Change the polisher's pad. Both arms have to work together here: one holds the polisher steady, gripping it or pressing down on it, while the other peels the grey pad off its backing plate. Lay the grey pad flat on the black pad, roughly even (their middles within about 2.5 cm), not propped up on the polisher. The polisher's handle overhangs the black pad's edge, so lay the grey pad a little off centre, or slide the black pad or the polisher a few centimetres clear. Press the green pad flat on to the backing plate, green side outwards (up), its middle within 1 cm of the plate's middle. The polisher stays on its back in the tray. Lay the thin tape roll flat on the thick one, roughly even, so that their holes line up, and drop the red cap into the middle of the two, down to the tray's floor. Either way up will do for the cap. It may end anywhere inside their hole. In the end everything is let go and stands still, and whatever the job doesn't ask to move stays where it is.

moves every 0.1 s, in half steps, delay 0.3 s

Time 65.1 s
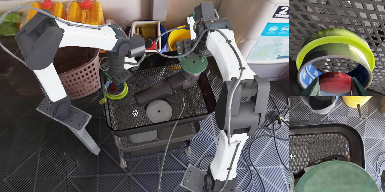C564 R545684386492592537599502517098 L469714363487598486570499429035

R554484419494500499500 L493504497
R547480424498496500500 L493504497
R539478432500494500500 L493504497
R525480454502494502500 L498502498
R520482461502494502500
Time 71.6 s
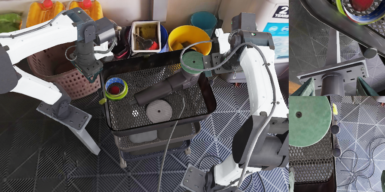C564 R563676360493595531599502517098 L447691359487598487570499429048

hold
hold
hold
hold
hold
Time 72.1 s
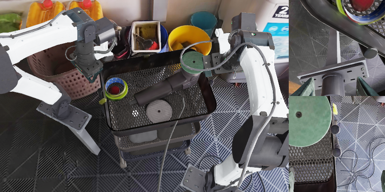C564 R563676360493595531599502517098 L447691359487598487570499429048

hold
hold
hold
hold
hold
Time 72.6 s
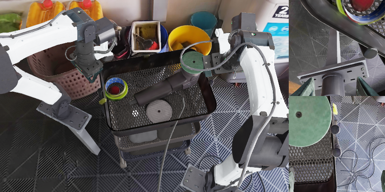C564 R563676360493595531599502517098 L447691359487598487570499429048

done
